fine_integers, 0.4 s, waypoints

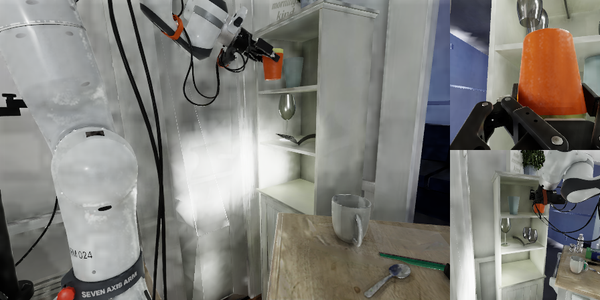R 629 197 529, 80 -31 -51, 35 94 0, 75. Camera -18 -439 388, 53 82 -20, 83 -55 -5
62861,19738,52941,3761,20800,-2211,7458

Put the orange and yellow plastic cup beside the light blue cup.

63470,20086,53419,3688,20732,-2091,3382
